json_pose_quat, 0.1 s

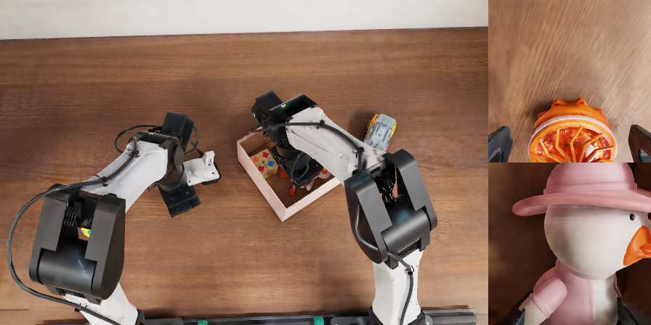R 331 -107 47, -4 -22 -98, -85 -50 15, 47. L 300 168 22, -1 0 -100, -91 -41 1, 78. Camera 20 16 901, 37 0 -93, -3 -100 -1
{"right": {"position": [0.331, -0.107, 0.047], "rotation": [0.106, 0.865, -0.489, 0.035], "gripper": 0.047}, "left": {"position": [0.300, 0.168, 0.022], "rotation": [0.001, 0.839, -0.545, -0.005], "gripper": 0.078}}

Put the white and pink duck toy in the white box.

{"right": {"position": [0.329, -0.108, 0.040], "rotation": [0.114, 0.865, -0.488, 0.026], "gripper": 0.036}, "left": {"position": [0.300, 0.168, 0.021], "rotation": [0.001, 0.838, -0.545, -0.005], "gripper": 0.079}}
